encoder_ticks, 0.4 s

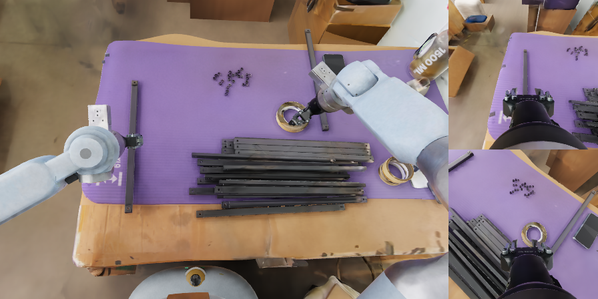R joints -107 -56 46 75 97 -34 -36, 604 -333 85, 23 14 -96, 66 -75 5, 49. L joints -20 -36 45 -115 -147 26 -83, 522 189 93, 49 2 -87, 5 -100 1, 63. Camera 161 -16 863, 39 -9 -91, -3 -100 9
829,1411,2568,2907,3149,1662,1635,49,1818,1638,2566,735,376,2345,1102,63

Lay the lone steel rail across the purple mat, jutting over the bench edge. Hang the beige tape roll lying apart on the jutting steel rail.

759,1348,2534,2871,3239,1718,1673,48,1798,1623,2669,793,440,2330,1201,52
